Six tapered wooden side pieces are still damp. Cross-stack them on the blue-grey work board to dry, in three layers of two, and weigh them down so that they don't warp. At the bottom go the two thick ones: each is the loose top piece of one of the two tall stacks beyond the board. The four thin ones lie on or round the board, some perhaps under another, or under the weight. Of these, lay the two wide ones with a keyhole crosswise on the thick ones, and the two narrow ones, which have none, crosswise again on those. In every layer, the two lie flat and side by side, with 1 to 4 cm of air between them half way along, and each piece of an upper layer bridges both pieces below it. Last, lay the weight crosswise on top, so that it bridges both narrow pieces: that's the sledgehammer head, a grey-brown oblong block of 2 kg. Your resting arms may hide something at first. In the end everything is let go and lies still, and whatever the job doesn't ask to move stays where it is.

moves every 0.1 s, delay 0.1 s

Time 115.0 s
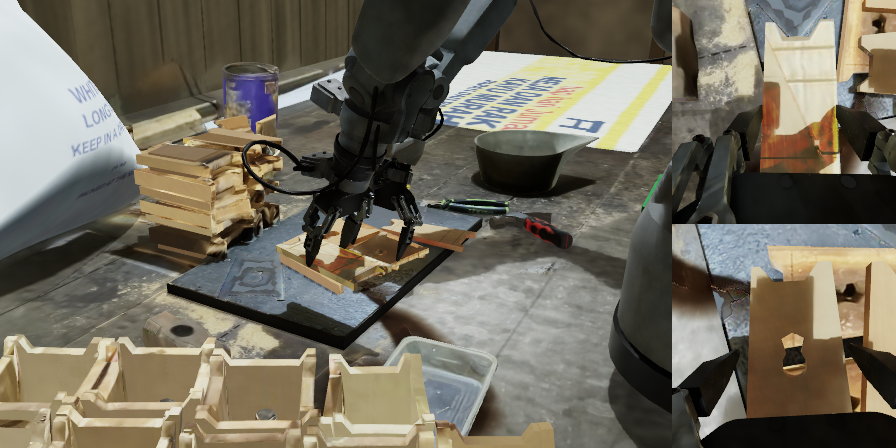C522 R515626522475594475429500570101e588490574 L493608482474594524570500572066e523486389

R506483507500511500500 L501503518
R513487512499517500500 L502504534e490511527
R517489515499521500500 L500505542e489514535
R522493517499522500500 L499507551
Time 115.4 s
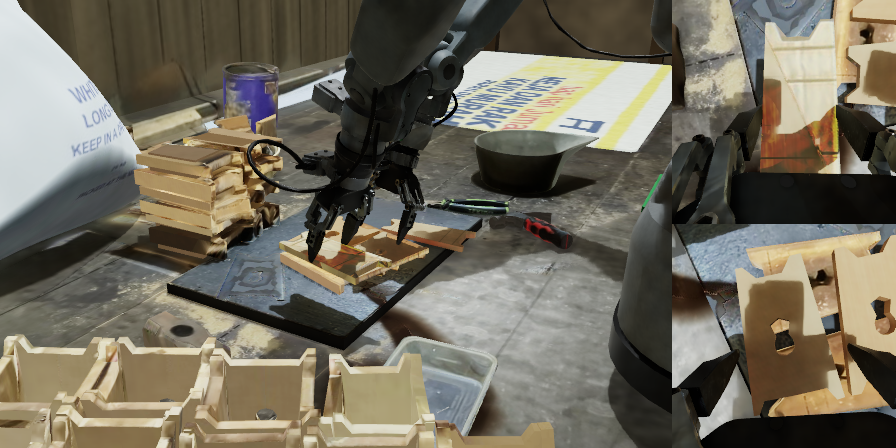C522 R519620530470594484448499586101e596489582 L494610494475594525570500572066e521490399

R521494515498522500500 L500510552
R521496516498523500500 L500510556
R520497518499523500500e522502512 L498510556
R520497517499523501500e519501510 L497512547
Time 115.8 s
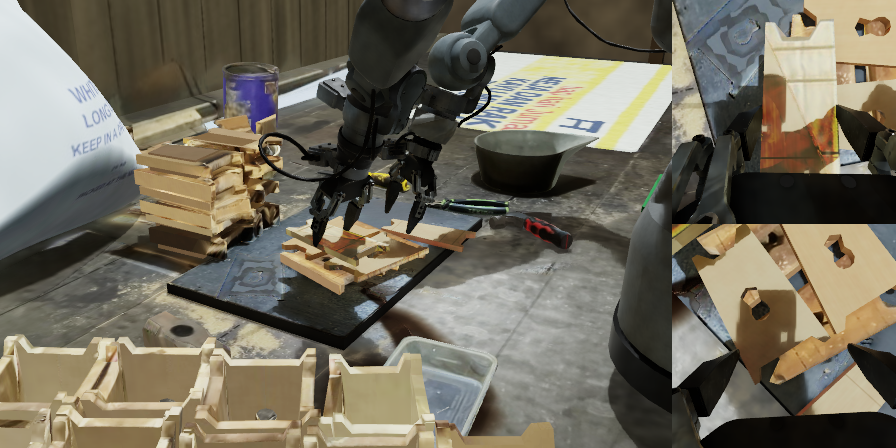C522 R527619537467594492476500597101e607493589 L495613513475594525570500571066e519497414

R519497520500522501500 L497514538
R521499520499523500500 L497518521
R520498519499523500500 L498521512
R519498519500523500500 L498519502
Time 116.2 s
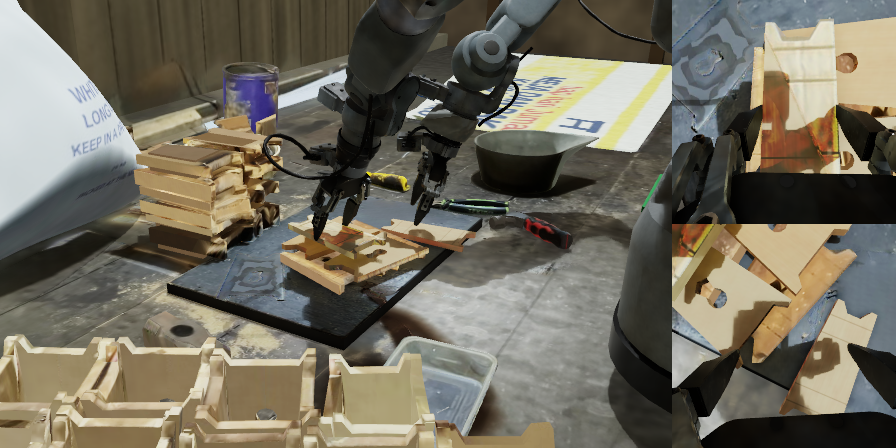C522 R535619546466594504509499600101e616494592 L494619527475593525570500572066e520502429

R519498520500524501500 L500516498
R516498516499520501500 L501510499e498498506
R514499514499516500500 L501507499e497496506
R508498510499512500500e513507499 L500503501
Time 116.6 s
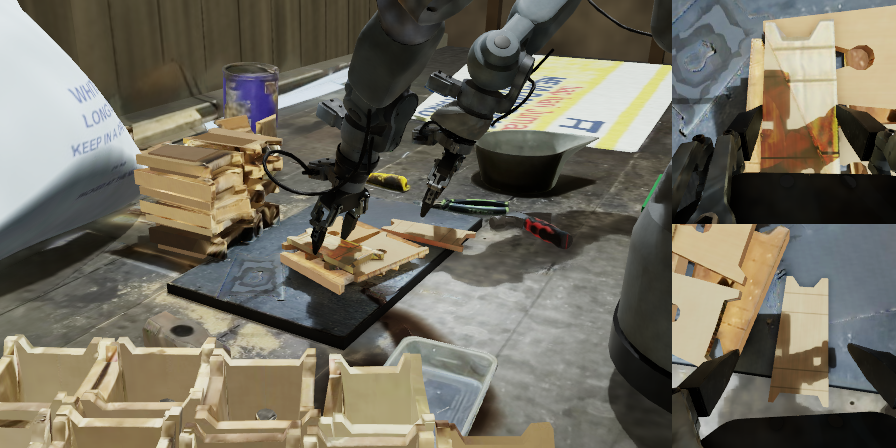C522 R542618554468594514539499592101e624497593 L494624527475594524569500572066e521503432

R506499507500509500500e511507498
R503499502500505501500
hold
R499499499
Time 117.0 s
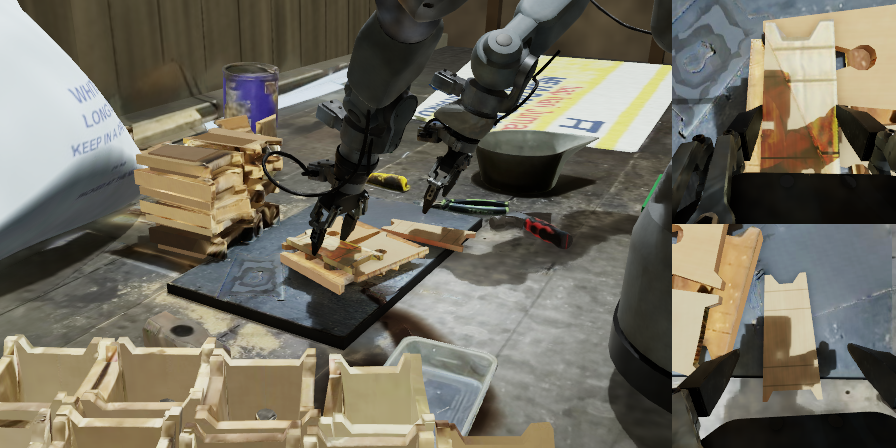C522 R545618557470594517548499587101e628499592 L494625527474594524570501572066e520503433

R498499500
R498499500
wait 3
R497510500500500500495
R495519501500500500495
R497522502500500499492
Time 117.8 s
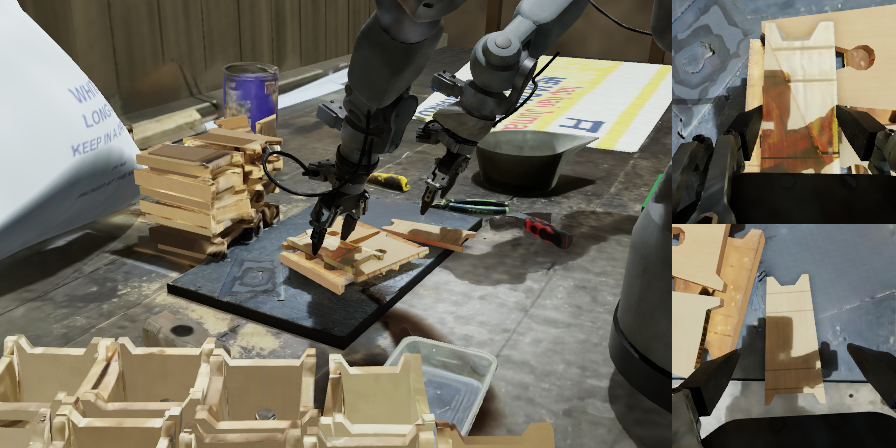C522 R543620556469594517548500587099e627500592 L494625527474594524570501572066e520503433

R499519503500500499492
R499515503500500499492
R500512502500500499493
R500510502500500500495
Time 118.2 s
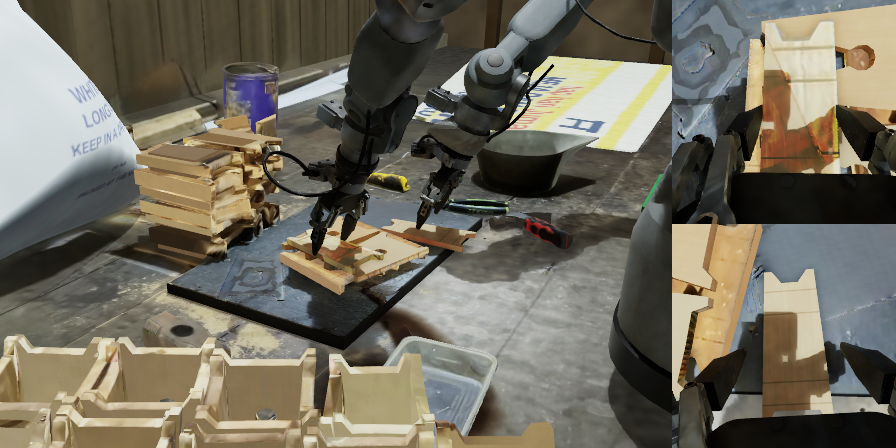C522 R542627557470594517549500587088e625503589 L494625527474594524570501572066e520503433

R500509501
R500509501
R499509500
R500509500
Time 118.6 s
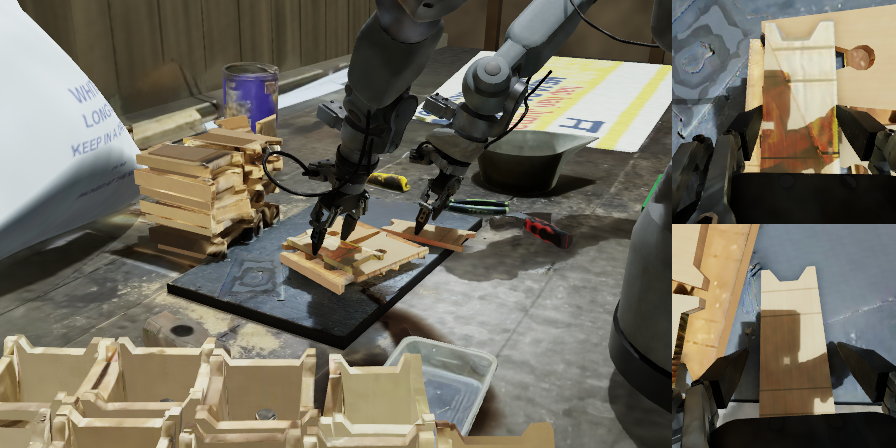C522 R541630558469594517549500587086e624504588 L494625527474594524570501572066e520503433

R501506500
R502503500
hold
hold
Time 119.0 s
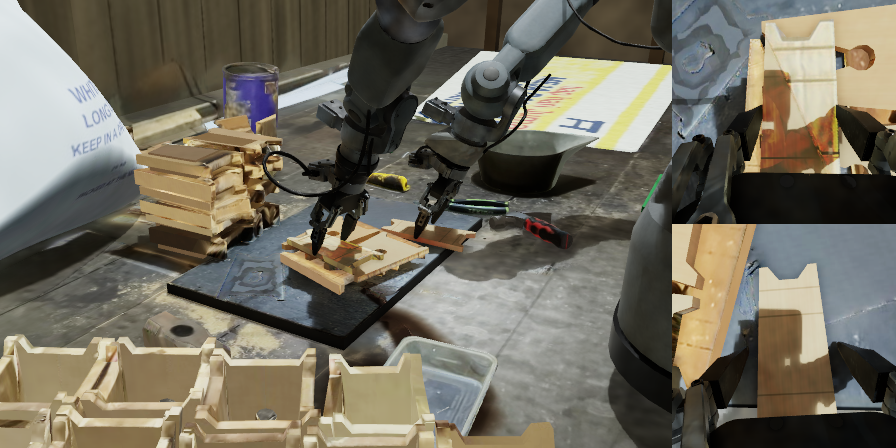C522 R541631558469594517549500587086e624505587 L494625527474594524570501572066e520503433

hold
R501501499500499499460
R500500499500499499460
R500500500500500500460
R499500501500500500460
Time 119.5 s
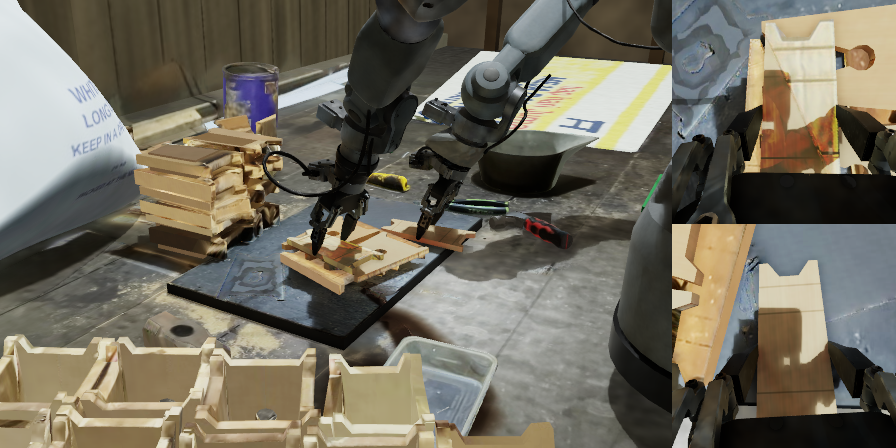C522 R541631558470594517548500588066e624505587 L494625527474594524570501572066e520503433

R500500500500500500460
R500500500500500500460
R500493500
R500487500
